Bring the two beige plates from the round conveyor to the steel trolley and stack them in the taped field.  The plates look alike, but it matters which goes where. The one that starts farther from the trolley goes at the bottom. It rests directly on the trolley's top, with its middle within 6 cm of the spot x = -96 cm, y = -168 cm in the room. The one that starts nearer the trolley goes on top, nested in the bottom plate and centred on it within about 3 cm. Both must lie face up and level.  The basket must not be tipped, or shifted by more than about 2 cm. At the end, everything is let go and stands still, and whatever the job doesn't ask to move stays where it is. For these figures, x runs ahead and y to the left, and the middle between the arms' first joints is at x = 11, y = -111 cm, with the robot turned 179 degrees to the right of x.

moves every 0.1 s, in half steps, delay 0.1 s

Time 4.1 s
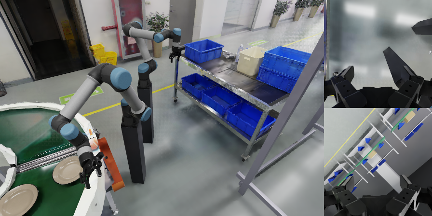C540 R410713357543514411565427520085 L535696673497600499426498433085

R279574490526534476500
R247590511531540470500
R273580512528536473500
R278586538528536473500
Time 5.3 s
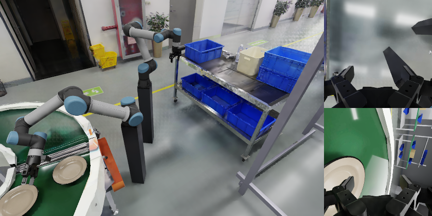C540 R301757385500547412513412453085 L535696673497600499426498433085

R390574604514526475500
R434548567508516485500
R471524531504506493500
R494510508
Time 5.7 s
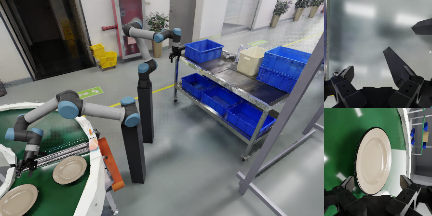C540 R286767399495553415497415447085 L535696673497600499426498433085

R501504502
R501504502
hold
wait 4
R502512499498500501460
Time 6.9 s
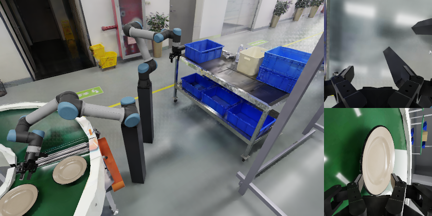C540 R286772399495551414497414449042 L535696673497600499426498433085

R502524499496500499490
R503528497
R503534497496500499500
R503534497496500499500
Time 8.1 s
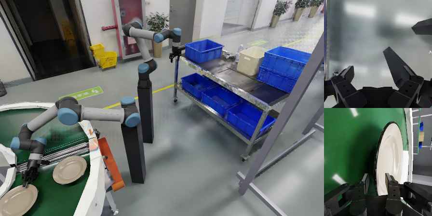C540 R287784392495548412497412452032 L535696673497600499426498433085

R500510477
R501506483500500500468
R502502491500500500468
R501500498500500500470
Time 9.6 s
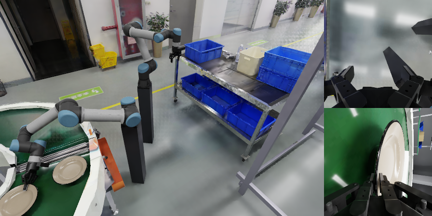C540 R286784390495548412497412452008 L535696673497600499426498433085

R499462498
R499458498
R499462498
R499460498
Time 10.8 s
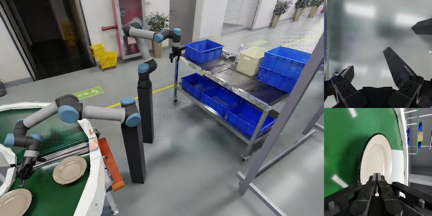C540 R287770390495548412496412452001 L535696673497600499426498433085

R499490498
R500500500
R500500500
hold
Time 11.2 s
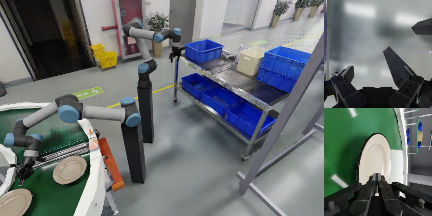C540 R287770390495548412497412452001 L535696673497600499426498433085

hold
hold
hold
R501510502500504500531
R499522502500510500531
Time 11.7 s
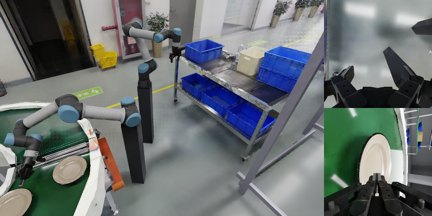C540 R287770390495548412497412452003 L535696673497600499426498433085

R499532502500514500529
R498524501500510500517
R500524500500510500505
R501524502500510500500
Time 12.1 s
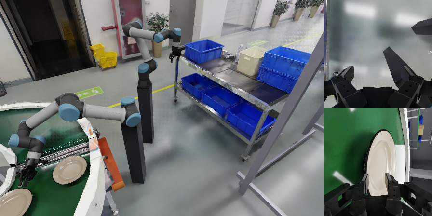C540 R286775390489548413494412453032 L535696673497600499426498433085

R501530502500512500500
R499524502500510500500
R498518492500506500500
R498512486
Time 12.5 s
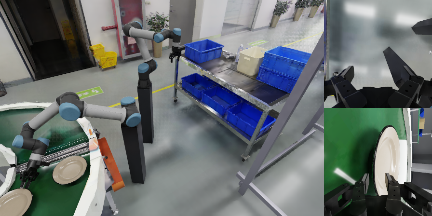C540 R286780391483548414490412453032 L535696673497600499426498433085

R497510480
R498512484
R498514486
R501514487
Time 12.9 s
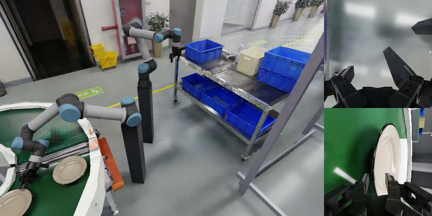C540 R285781388483547414491412454032 L535696673497600499426498433085

R501514487
R501514487
R499514488
R499514490
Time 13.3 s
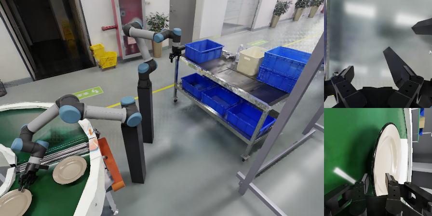C540 R285782386483547414491412454032 L535696673497600499426498433085

R500512492
R500512494
R500512494
R500512494
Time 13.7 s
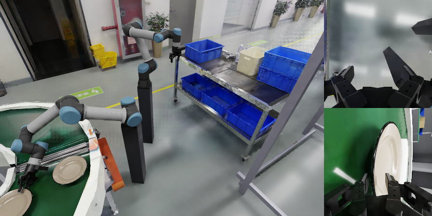C540 R285782385483547414491412454032 L535696673497600499426498433085

R502510493
R500510494
R501510496
R501510496
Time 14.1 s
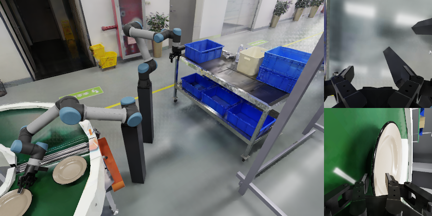C540 R284783384483547414491412454032 L535696673497600499426498433085

R503510495
R502512493
R500512494
R500512494
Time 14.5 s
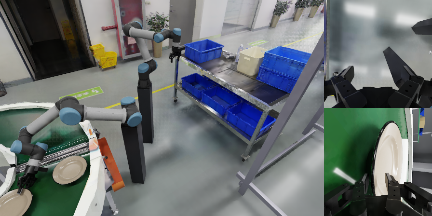C540 R284783383483547414491412454032 L535696673497600499426498433085

R500510494
R500510494
R501510496502500499468
R501510498502500499468
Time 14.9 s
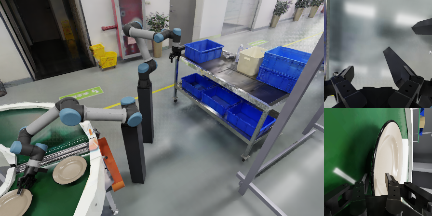C540 R284784382483547414491412454030 L535696673497600499426498433085

R502508499502500499470
R502508499499500498485
R502508499499500498492
R502506499500500500492
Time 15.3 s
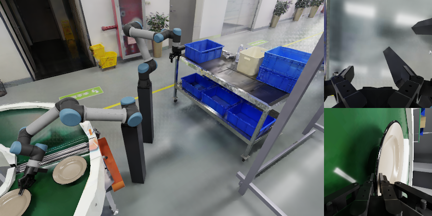C540 R284784382483548414491412453008 L535696673497600499426498433085

R502504499502500499492
R502504499
hold
R502504499
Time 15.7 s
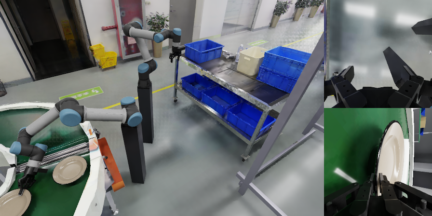C540 R284784382483548414490412453008 L535696673497600499426498433085

R502504499
hold
R502504499
R502504499
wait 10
R500492500
R500480500
R500468500
R500462500
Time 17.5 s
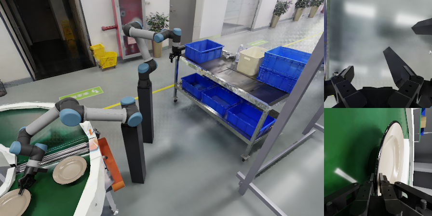C540 R285783382484549414490413453008 L535696673497600499426498433085

R500458500
R498462499
R498460499
R498458499
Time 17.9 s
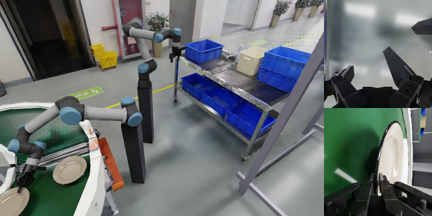C540 R285778382484549414489413452008 L535696673497600499426498433085

R498452499
R496450499
R496452499
R496456499
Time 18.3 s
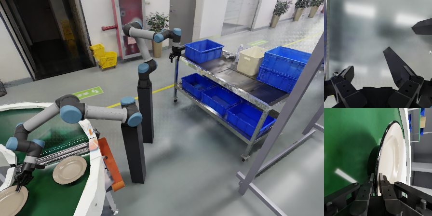C540 R285772382484549414489413452008 L535696673497600499426498433085

R495468497
R495478497
R496482499
R496484499
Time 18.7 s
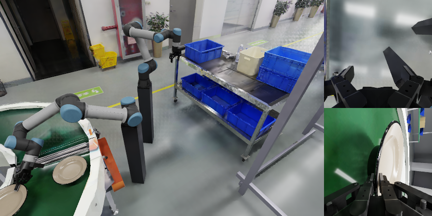C540 R285770382484549414489413452008 L535696673497600499426498433085

R496484499
R496490499
R498494501
hold
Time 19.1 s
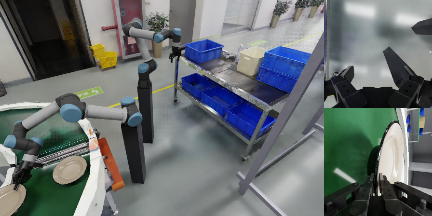C540 R284769382484548414490413453008 L535696673497600499426498433085

hold
hold
hold
R510498493
R540494472500494500492
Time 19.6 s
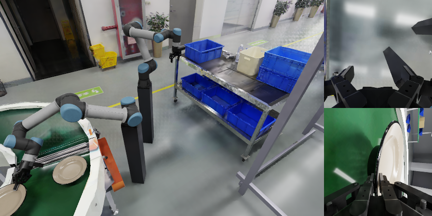C540 R285768382483548414490412453008 L535696673497600499426498433085

R586488443500484500492
R640482413502474499492
R694478391502466501492
R744472377502458501492
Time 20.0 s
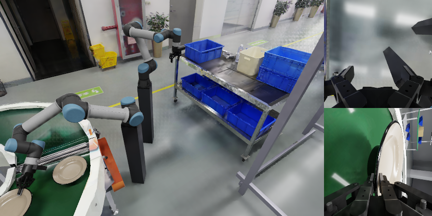C540 R305765369495549413497413451008 L535696673497600499426498433085

R789466377502450501492
R700476421502466499492
R729474434502462499492
R780470440502454501492
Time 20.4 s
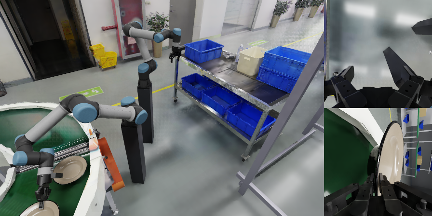C540 R344761352515550414509413451008 L535696673497600499426498433085

R756474449502458501492
R774470471502456501492
R819466495502448499492
R786468498502454499492
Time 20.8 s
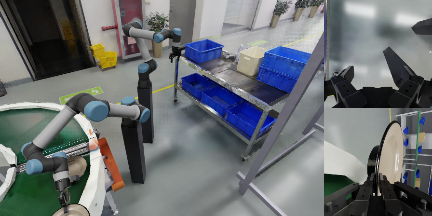C540 R400754344540551424524414455008 L535696673497600499426498433085

R793468530502452499492
R829462569502444501492
R795468565502450501492
R785464598500448500492
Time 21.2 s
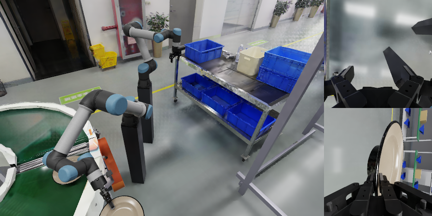C540 R457747354562552442538415465008 L535696673497600499426498433085

R804464643500442500492
R774466633500448500492
R753466661500448500492
R753464705501444498492
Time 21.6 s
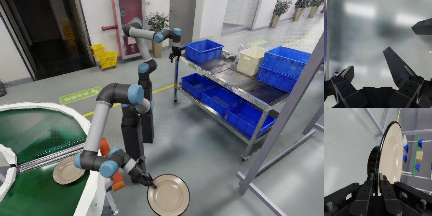C540 R498742373576552460546415477008 L535696673497600499426498433085

R725468688501448498492
R695468705501450498492
R687466742500444500492
R666470719500452500492
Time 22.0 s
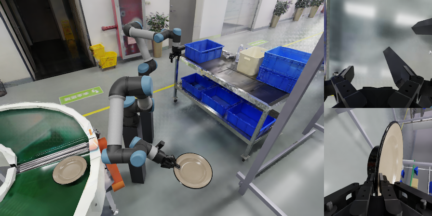C540 R541735415586551491551414495008 L535696673497600499426498433085

R630472725499454498492
R612472749501450498492
R599474726501454498493
R569474717501458498493
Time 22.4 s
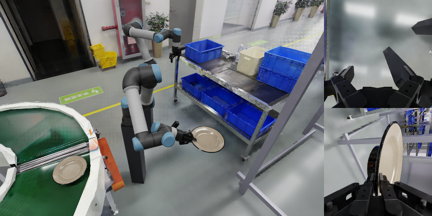C540 R561730452586550513549413509008 L535696673497600499426498433085

R550476731501456498492
R543480706501460498492
R522482689502464499492
R508482689502464499492
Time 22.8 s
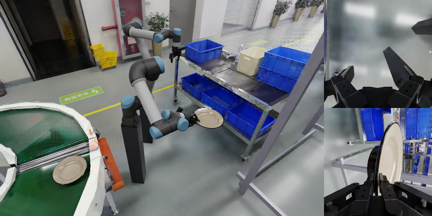C540 R570726489580549534544413520008 L535696673497600499426498433085

R500476743501454498492
R486480701501460498492
R479484662501470498492
R479490618502478499492
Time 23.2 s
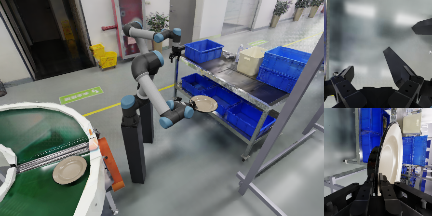C540 R568722527570547554537412530008 L535696673497600499426498433085

R485494573502486499492
R492500531502494501492
R499502511
R499502504
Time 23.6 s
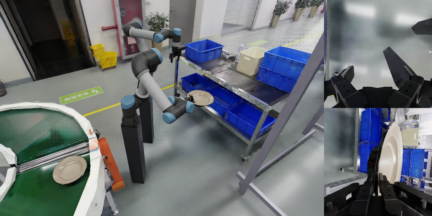C540 R567721536567547558535412532008 L535696673497600499426498433085

R499502502
hold
hold
hold
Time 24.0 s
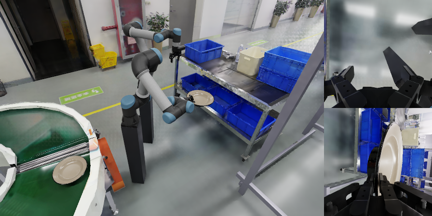C540 R567721536567547558535412532008 L535696673497600499426498433085

hold
L503500497
L512504490499504498500
L523508477496510495500
L536512465493518491500
L547516452492522488500
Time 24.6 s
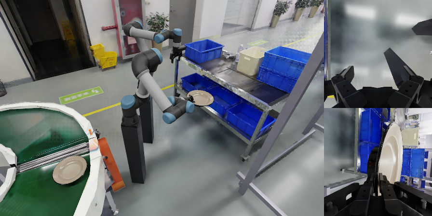C540 R567721536566547558535412531008 L539697670500600497423499436085

L556520441492528486500
L563524428491532482500
L567528419490536480500
L568530410489538476500
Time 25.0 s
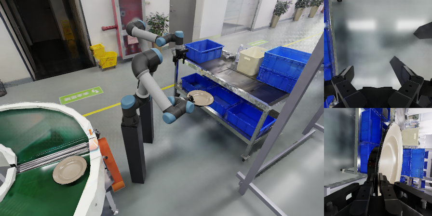C540 R567721536566547558535412531008 L550701658510599491412504452085

L569530404491542476500
L566530396490546472500
L563530391492548471500
L557530386489548468500
